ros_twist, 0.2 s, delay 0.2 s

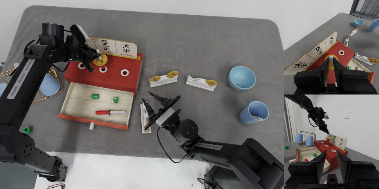R 275 -30 187, 70 71 7, 70 -70 14, 32. L 424 170 226, 47 -60 -64, -78 -62 0, 10. Camera -1 -8 876, 38 0 -92, 5 -100 2

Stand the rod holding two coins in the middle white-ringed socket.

right_twist: {linear: {x: 0.000, y: 0.000, z: 0.000}, angular: {x: 0.00, y: 0.00, z: 0.00}}
right_gripper: {position: 0.034}
left_twist: {linear: {x: -0.001, y: 0.002, z: 0.000}, angular: {x: 0.00, y: 0.00, z: 0.00}}
left_gripper: {position: 0.000}
